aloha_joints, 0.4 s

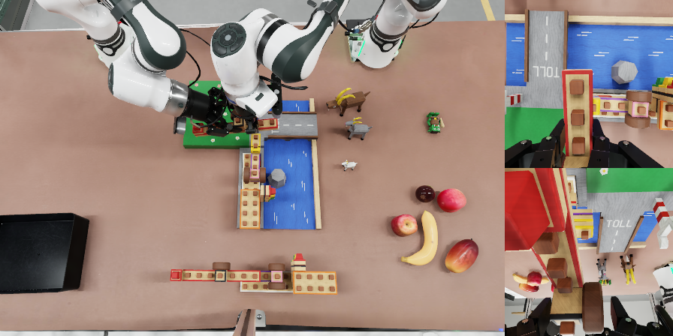R joints 17 8 25 -125 79 146 68, 424 -18 257, -2 80 -61, -100 -1 2, 68. L joints -74 30 29 -84 -9 105 -135, 435 29 243, -1 13 -99, 100 1 -1, 32. Camera 855 34 1047, -33 -1 -94, 0 100 -2
[-1.296, 0.519, 0.506, -1.464, -0.162, 1.833, -2.355, 0.36, 0.298, 0.138, 0.435, -2.173, 1.384, 2.541, 1.180, 0.76]

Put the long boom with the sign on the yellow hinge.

[-1.301, 0.519, 0.506, -1.453, -0.163, 1.829, -2.357, 0.00, 0.298, 0.138, 0.436, -2.173, 1.384, 2.541, 1.180, 0.76]
